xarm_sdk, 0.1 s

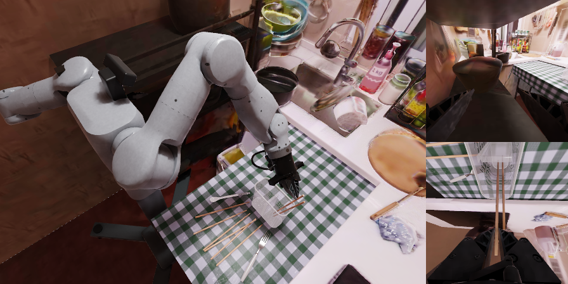R 355 -433 250, -10 -75 -66, 100 -7 -7, 5. L 250 406 210, 90 -36 -26, -37 -93 0, 82. Camera -65 -520 966, 39 48 -79, 78 -63 0
right.set_servo_cartesian([355.4, -433.3, 249.7, -174.2, 48.4, 90.4])
right.set_gripper_position(50)
left.set_servo_cartesian([250.1, 405.8, 209.9, 179.6, -75.2, -21.4])
left.set_gripper_position(849)

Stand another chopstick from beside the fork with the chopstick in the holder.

right.set_servo_cartesian([354.6, -430.6, 233.7, -174.1, 48.1, 90.6])
right.set_gripper_position(0)
left.set_gripper_position(850)
